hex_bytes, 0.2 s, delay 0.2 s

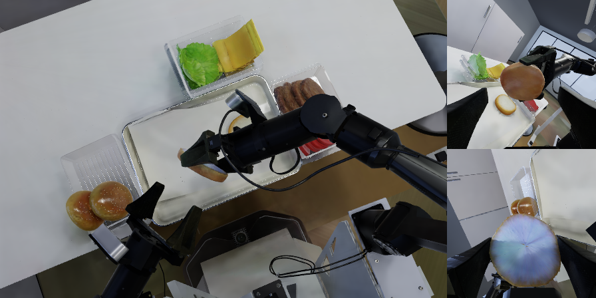R -38 570 76, -84 50 -24, 52 85 -5, 91. L -89 563 7, 49 -4 87, 70 -58 -42, 99. Camera 756, 0 98 17, 100 0 0

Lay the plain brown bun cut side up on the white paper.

83A86486968E88371132B83778D7BD91681C984000
